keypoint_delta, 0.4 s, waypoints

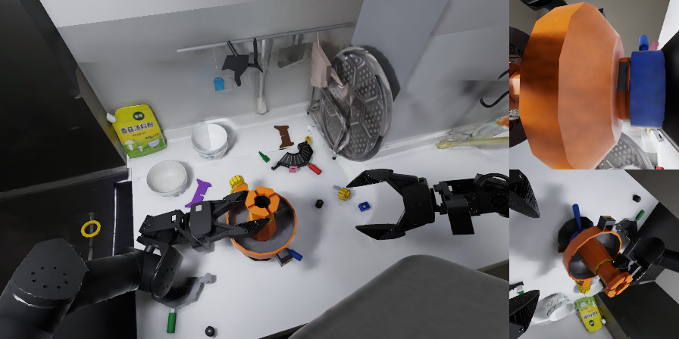R 211 575 288, -85 51 14, -26 -63 73, 92. L 20 574 282, 97 -20 13, -13 0 99, 46. Camera 766, 0 83 56, 100 0 0

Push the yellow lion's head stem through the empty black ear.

R500500500500500500500500500 L501508499505500454493500545
